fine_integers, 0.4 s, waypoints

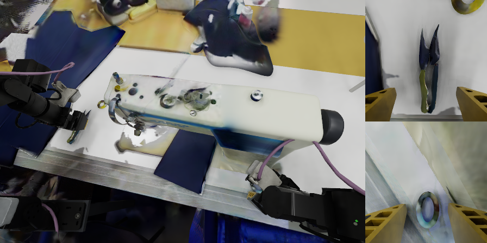R 77 -197 14, 29 28 -91, 73 -68 3, 51. L 280 402 43, 9 0 -100, -21 -98 -2, 73. Camera 56 4 563, 39 4 -92, 0 -100 -4
7686,-19677,1376,-26917,-11888,-5853,5126,28042,40210,4345,-31123,3244,-1436,7287

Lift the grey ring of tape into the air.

7293,-20202,990,-27043,-11944,-5471,1928,25317,34844,7315,-32854,6318,-4188,7386
